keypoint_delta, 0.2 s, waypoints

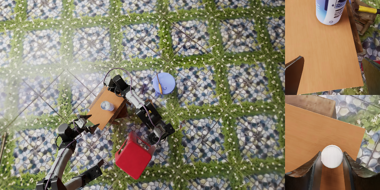R -221 1065 237, -72 66 22, 30 0 95, 29. L -345 1015 -7, 68 36 64, 71 -13 -69, 87. Camera 1483, 0 99 17, 100 0 0

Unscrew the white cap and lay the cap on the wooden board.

R501501500510501527492501471 L495477507494503514489484511
